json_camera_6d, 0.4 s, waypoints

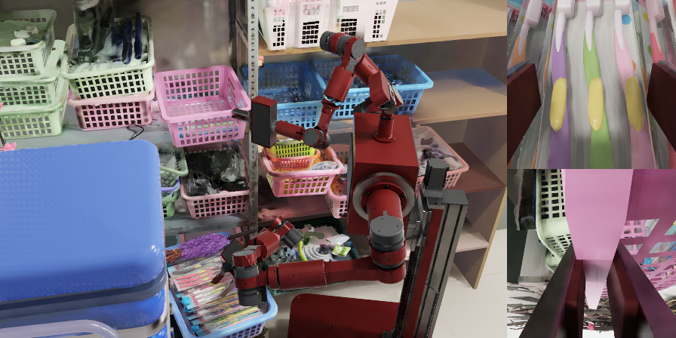R -57 -187 1848, -84 -31 45, 1 82 57, 11. L -112 393 1826, -66 74 10, -46 -50 73, 56. Camera 2012, 0 -83 -56
{"right": {"position": [-0.057, -0.187, 1.848], "rotation": [0.546, -0.478, 0.688, 0.006, 0.824, 0.567], "gripper": 0.011}, "left": {"position": [-0.112, 0.393, 1.826], "rotation": [-0.592, -0.438, -0.676, -0.461, -0.504, 0.730], "gripper": 0.056}}

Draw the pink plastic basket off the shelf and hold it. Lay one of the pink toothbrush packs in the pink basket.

{"right": {"position": [-0.056, -0.185, 1.845], "rotation": [0.547, -0.481, 0.686, 0.008, 0.822, 0.569], "gripper": 0.000}, "left": {"position": [-0.112, 0.389, 1.821], "rotation": [-0.591, -0.437, -0.678, -0.462, -0.506, 0.729], "gripper": 0.015}}
